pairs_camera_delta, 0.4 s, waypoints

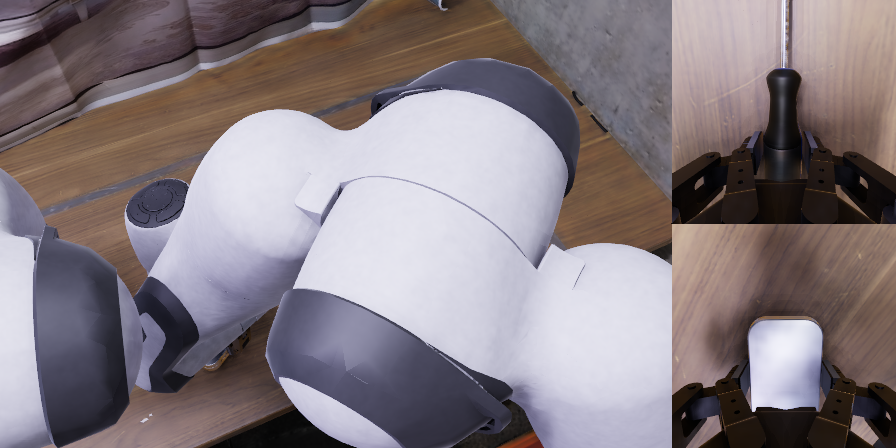R -175 159 943, 2 55 83, 84 44 -31, 60. L -391 151 945, 1 56 83, -42 -75 51, 36. Camera 897, 0 -55 -84

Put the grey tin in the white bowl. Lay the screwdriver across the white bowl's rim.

R: position x=-2 y=-5 z=-1 rotation rx=+0.3 ry=-0.9 rz=+0.5 grip=-41 | L: position x=-2 y=-7 z=-5 rotation rx=+1.2 ry=+0.0 rz=+0.7 grip=-36
